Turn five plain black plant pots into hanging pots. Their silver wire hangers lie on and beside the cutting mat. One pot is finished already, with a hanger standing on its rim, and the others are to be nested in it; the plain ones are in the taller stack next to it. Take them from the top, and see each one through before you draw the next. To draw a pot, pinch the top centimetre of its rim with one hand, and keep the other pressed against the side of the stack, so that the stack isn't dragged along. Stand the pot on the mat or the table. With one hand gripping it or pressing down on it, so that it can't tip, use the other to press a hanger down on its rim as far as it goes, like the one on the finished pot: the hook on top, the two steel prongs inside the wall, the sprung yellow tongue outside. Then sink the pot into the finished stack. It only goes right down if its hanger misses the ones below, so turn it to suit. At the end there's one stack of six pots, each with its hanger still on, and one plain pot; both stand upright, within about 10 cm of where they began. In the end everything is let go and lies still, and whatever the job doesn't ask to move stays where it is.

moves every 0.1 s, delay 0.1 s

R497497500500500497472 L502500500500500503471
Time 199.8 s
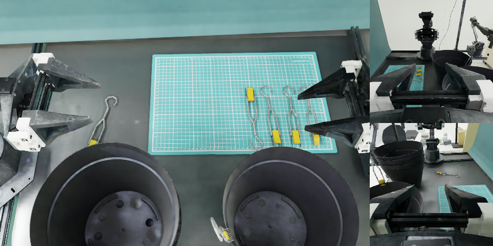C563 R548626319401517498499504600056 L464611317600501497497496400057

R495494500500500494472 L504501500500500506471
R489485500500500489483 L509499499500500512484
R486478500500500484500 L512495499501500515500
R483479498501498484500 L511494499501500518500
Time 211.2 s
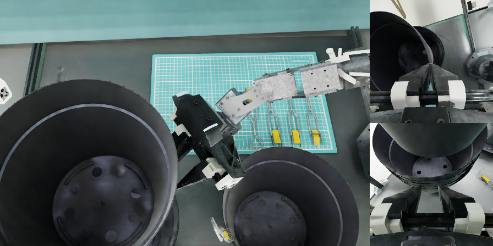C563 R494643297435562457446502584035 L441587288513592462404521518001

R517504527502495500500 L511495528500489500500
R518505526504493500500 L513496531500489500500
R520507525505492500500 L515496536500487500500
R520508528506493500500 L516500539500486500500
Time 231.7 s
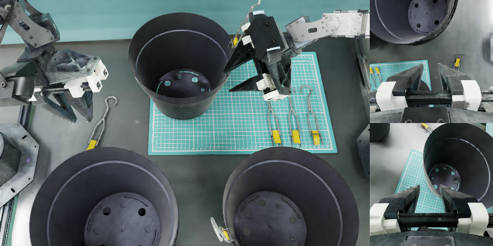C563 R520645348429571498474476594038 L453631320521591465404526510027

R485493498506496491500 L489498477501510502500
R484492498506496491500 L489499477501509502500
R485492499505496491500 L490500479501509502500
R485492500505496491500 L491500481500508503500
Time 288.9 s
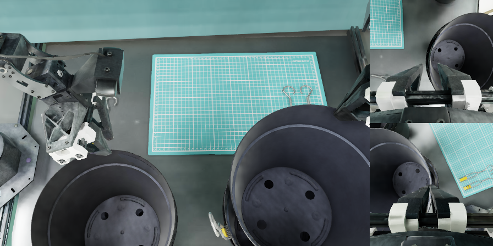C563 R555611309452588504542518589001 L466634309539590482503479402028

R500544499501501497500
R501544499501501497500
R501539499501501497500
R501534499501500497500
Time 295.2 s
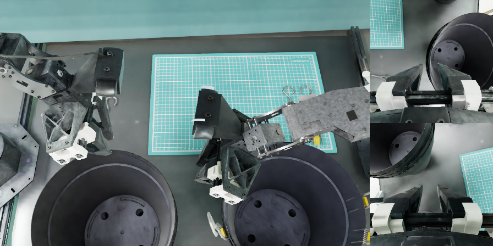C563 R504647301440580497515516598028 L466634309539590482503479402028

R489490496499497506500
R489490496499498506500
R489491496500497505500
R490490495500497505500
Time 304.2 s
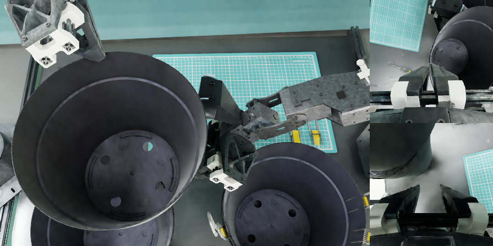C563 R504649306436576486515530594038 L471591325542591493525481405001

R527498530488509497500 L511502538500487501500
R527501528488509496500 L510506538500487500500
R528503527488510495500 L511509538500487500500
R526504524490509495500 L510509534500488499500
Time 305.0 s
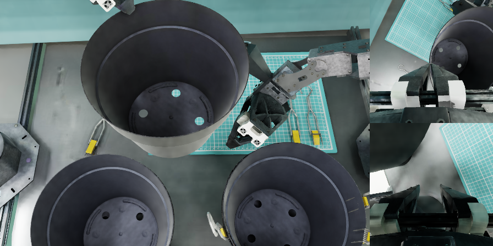C563 R522653320445580477538549578038 L479596349543590504551480416001

R526510515490507492500 L506523529500492501500
R521508514492506494500 L505520525500494501500
R521509515492506493500 L504522526500494501500
R525511516491507491500 L505525526499494501500
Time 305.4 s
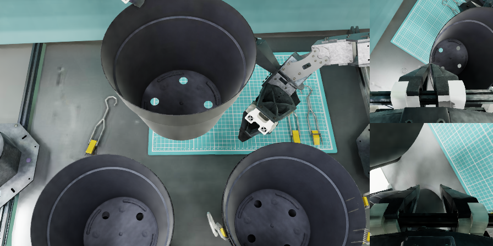C563 R529657324451582472548553570038 L481601358542590508558480421001

R528515517489509488500 L505529529499494500500
R528516517489510488500 L504531530500494501500
R527517514489509488500 L504529526500496501500
R525517513489509488500 L504527522
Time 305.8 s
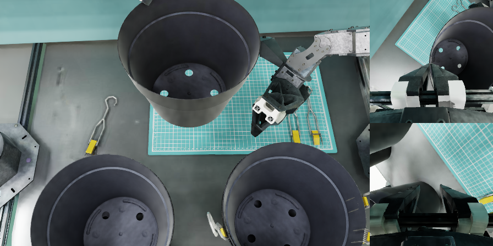C563 R536661328458584466559553561038 L483609367542590510563479425001

R524517512489509487500 L503525520500498500500
R523517512490510487500 L503525520
R523516512490510487500 L503525520500498500500
R523516511491509487500 L503524519
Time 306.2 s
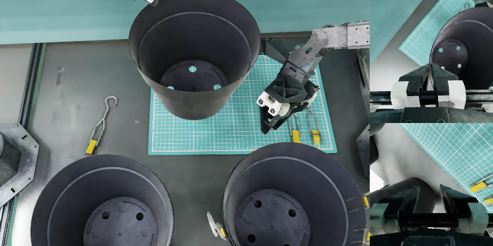C563 R544667332468586459573550547038 L485618375541590512566479428001

R522515511491509487500 L502523517
R521515511491509487500 L502522516500499501500
R520514510492509488500 L502520515
R518512509492508488500 L501518513
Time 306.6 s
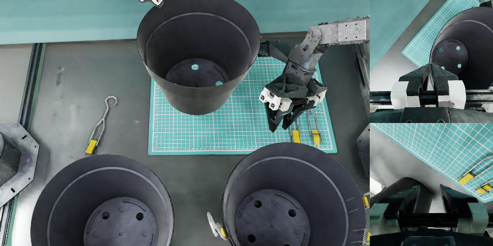C563 R550671334476586454583543536038 L486625381541590512567479429001

R517511509493508489500 L501517512
R516510510493508489500 L501517512
R514509511494509489500 L501517512
R513509511494509489500 L501517512500500500500
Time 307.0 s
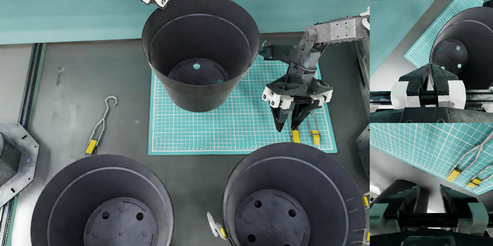C563 R555676336485584449591533526038 L487631386540591513568480429001

R512508511494509489500 L500516511
R512507511494509490500 L500515510
R511506511494508490500 L500513509
R511505510495508491500 L500512509
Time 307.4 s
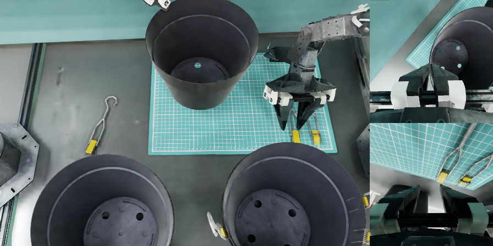C563 R559679338491582444597521516038 L488636390540591513568480430001

R510505509495508491500 L500512509
R510505509495508491500 L500512509
R510505509495508491500 L500511506
R509504509495508491500 L500511505
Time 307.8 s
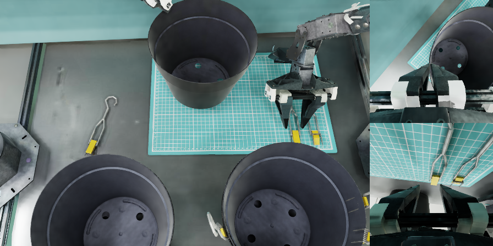C563 R562682341497579439599508506038 L489641394540591513568480430001

R507502508496506493500 L500510502
R506500506498505496500 L499510500
R505499505499504497500 L498508499
R504499504499503498500 L498507498
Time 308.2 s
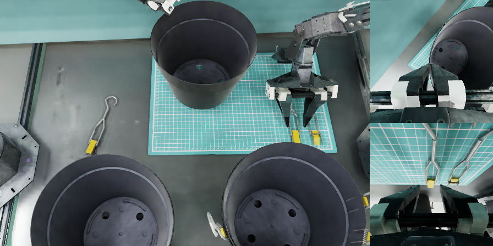C563 R564684342500578437600501501038 L489645395540591513568480430001

R503499504 L498507498
R503498504 L498507499
R503498504 L498506498
R503498503 L498505498
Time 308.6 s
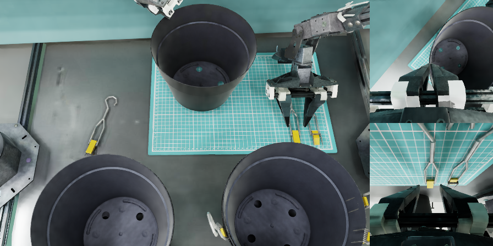C563 R564684342501577437600500501038 L489647395540591513568479430001

R503498503 L498503498
R502498502 L498502499
R501498501 L498501498
L498501498
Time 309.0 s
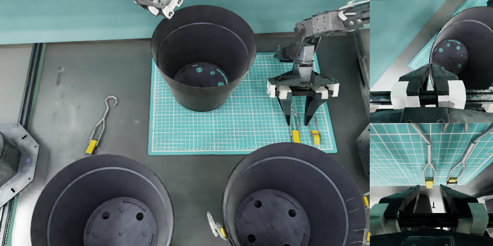C563 R565684343500577436600499499038 L489648395540591513568479430001

L497501499
L498501498
L498501498
L499500497
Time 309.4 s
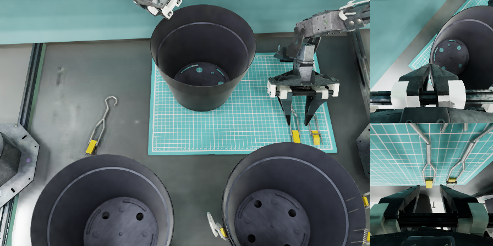C563 R565683343500577436600499499038 L488649396540591513568479430001

L500499497
L500499497
L500499498
L500499498
L500499498
L500499498
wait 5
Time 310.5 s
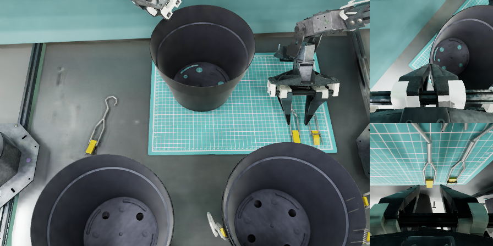C563 R565683343499577436600500499038 L488649395540591513568480430001

hold
R500504500
R499507500
R499513500499501500500
R500518500
R501516500
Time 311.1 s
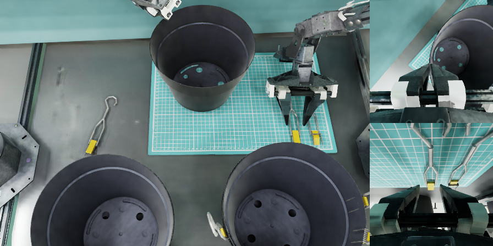C563 R564685344498577437600500497038 L488649395540591513568480430001

R501511499
R501507499
R502505498
R502503499
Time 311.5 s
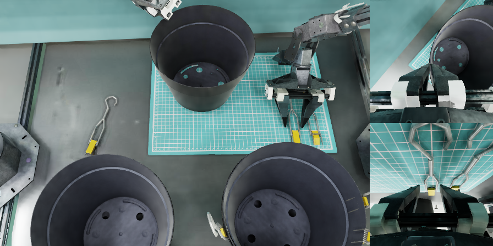C563 R564688344498577437600500496038 L488649395540591513568480430001

R502503499
R502503499
R501503499
hold
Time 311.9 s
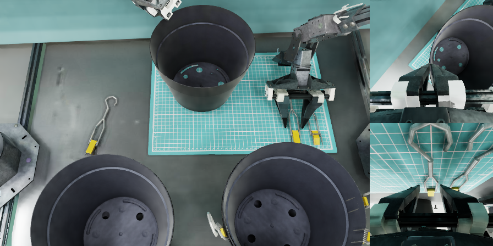C563 R564688344498577436600500497038 L488649395540591513568480430001

hold
R500500500500500500462
R500500500500500500462
R500500500500500500476
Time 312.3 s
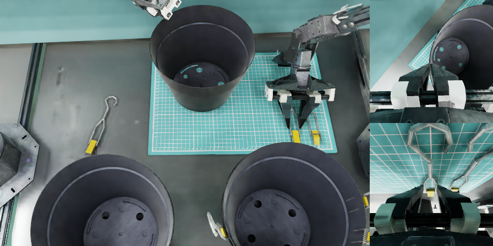C563 R564689344498577436600500497024 L488649395540591513568480430001

R500500500500500500479
R500500500500500500479
R500500500500500500479
R499495499501500500490
R497489498502500500490
R489477494508501501490
R482466490514501502490
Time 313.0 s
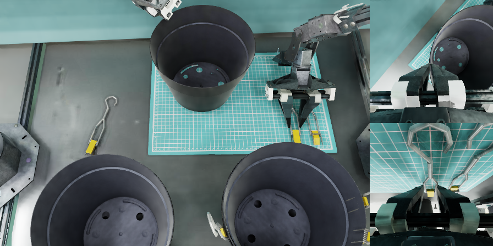C563 R564687344498578437600499496023 L488649395540591513568480430001

R475462487519501503490
R472462487521501503490
R469461489522501503490
R466458491523500504490
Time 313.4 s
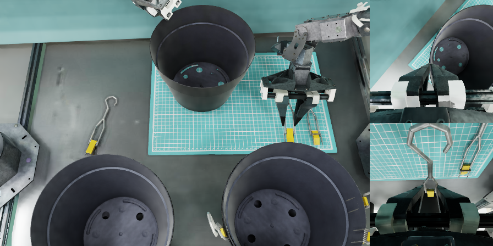C563 R557676339497589454600500494023 L488649395540591513568480430001

R462457495524501504490
R461456496524501504490
R461457498525501504490
R462457499525501503490
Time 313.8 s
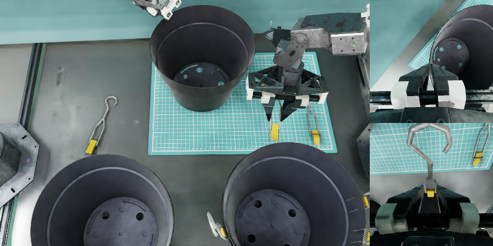C563 R545663337496598480600503492023 L488649395540591513568480430001

R462457500525500503490
R462458501524500502490
R464463502523501501490
R467466502523501501490
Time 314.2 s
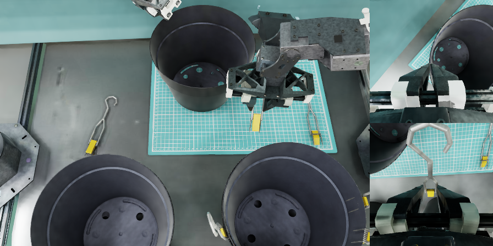C563 R534651336496600509600505492023 L488649395540591513568480430001

R467468503523501501490
R467468503524502501490
R468469504524502501490
R470470504524502500490
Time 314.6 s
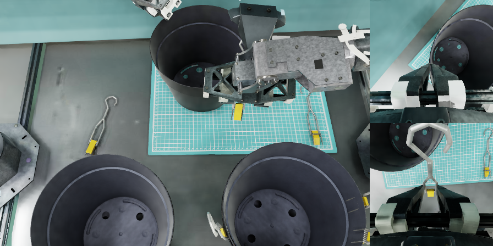C563 R525643337498595531600504492023 L488649395540591513568480430001

R473472505523501500490
R475474505523501500490
R477477504522501501490
R479479504521501501490
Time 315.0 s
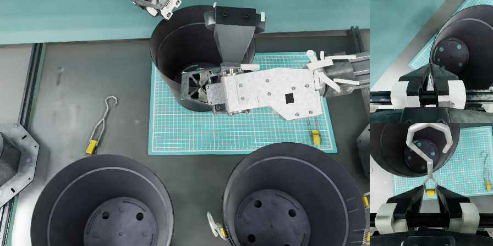C563 R516636339503581558600502492023 L488649395540591513568480430001

R481481504521501501490
R483482504520501502490
R487484502514501503490
R489486502513500502490
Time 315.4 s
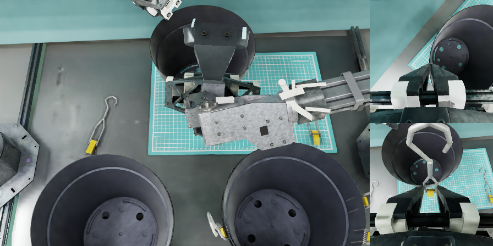C563 R511634340506566575600500492023 L488649395540591513568480430001

R489486502515500502490
R490487501513500502490
R490488500515500502490
R490489502517500502490
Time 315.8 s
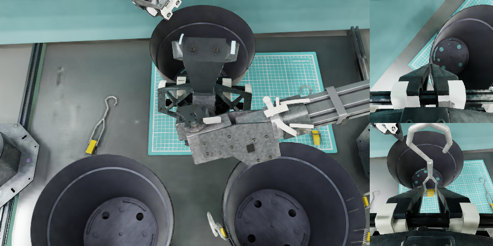C563 R508633342508556582600498492023 L488649395540591513568480430001

R492490501515499502490
R493489500512499503490
R495490500510499503490
R496491500507500503490
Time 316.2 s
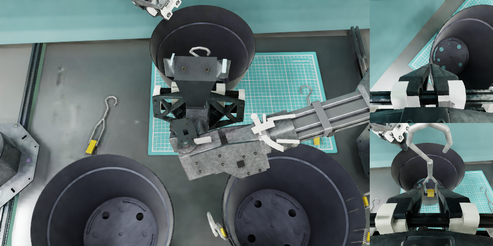C563 R506633343509541591600497492023 L488649395540591513568480430001

R497490499504500503490
R498490498503499504490
R497489498502499504490
R497489497502499504490
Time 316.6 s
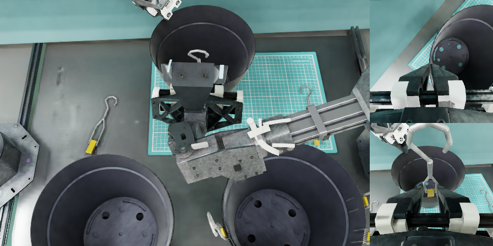C563 R506633343509538592600497491023 L488649395540591513568480430001

R498491497501499503490
R499492499501500503490
R500493500
R500495500
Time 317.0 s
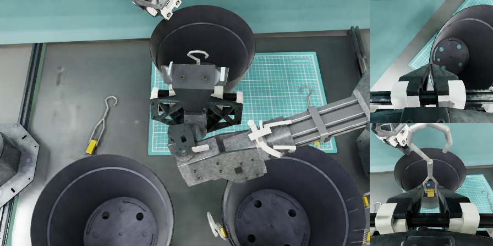C563 R505632342508536593600498492023 L488649395540591513568480430001

R500496500
R501496500
R501497500
hold
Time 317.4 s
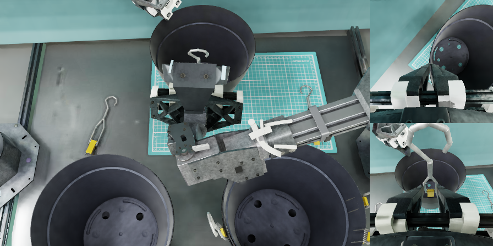C563 R505631342508537593600500492023 L488649395540591513568480430001

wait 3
R500503500
R500504501
R500507501501500500490
R500510501
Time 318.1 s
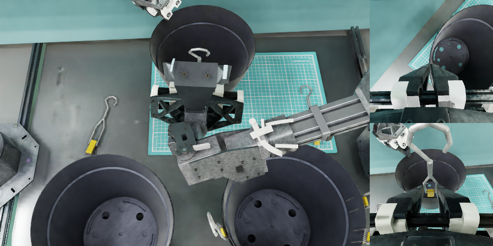C563 R505631342508537593600501491023 L488649395540591513568480430001

R500510500
R500511500502499499490
R500512500
R499510499
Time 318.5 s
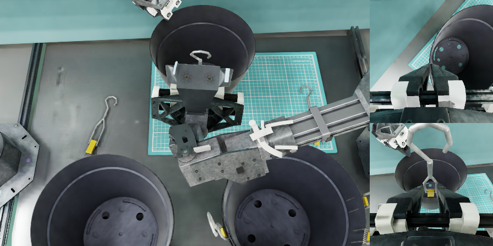C563 R505632343507536593600502491023 L488649395540591513568480430001

R499508500
R500507500
R500507501
R500507501
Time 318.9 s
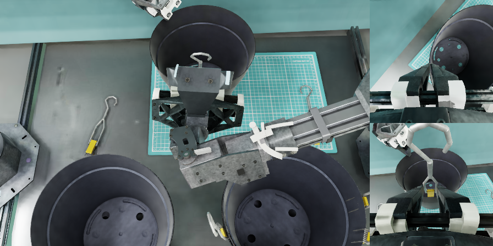C563 R505633342506535593600503492023 L488649395540591513568480430001

R499507501
R499505501
R500504501
R500502500
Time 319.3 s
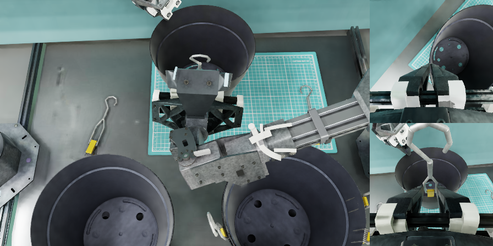C563 R505634342507535593600502492023 L488649395540591513568480430001

hold
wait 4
R500503499
R500506499501501499490
R500512500
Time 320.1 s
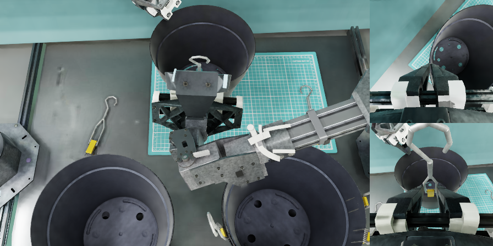C563 R505635342507535594600501492023 L488649395540591513568480430001

R500514500
R500512501
R500511501
R501510502
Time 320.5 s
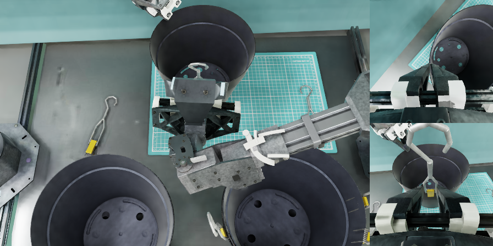C563 R505639342508534594600500492023 L488649395540591513568480430001

R501511501
R501513501
R500512502
R500512502496501500490
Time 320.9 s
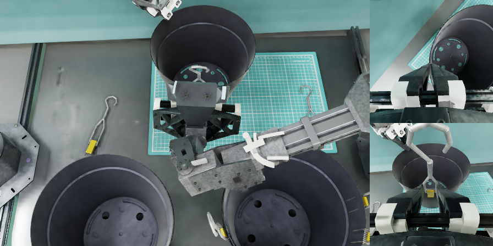C563 R505640342507532594600501492023 L488649395540591513568479430001

R501512503495501500490
R501510502494501500490
R501509501494501500490
R502508500494500500490
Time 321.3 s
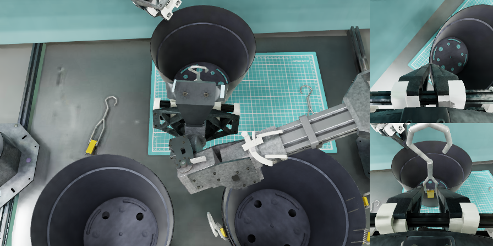C563 R505641343507535594600501492023 L488648395541591512568479430001

R501506500495500500490
R501506500496500499490
R501506499497501499490
R501506500497501500490
